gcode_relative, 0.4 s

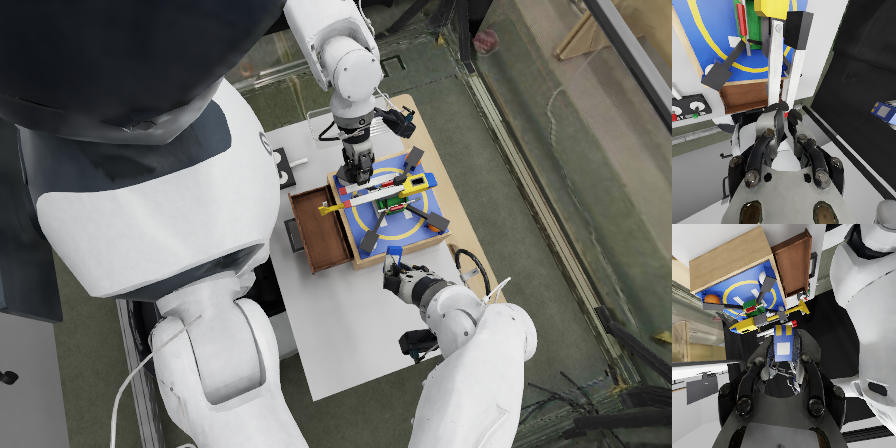R 280 -192 376, -16 55 -82, -93 19 31, 25. L 293 12 329, 0 -47 -88, 11 -88 46, 1. Camera 145 -257 1072, 8 25 -96, 95 -32 0

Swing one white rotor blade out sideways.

T1 G91 G1 X0.0 Y0.0 Z0.0 A0.0 B0.0 C0.0 S0.0
T2 G91 G1 X-4.8 Y0.3 Z-2.3 A-0.6 B-1.9 C-4.8 S0.0
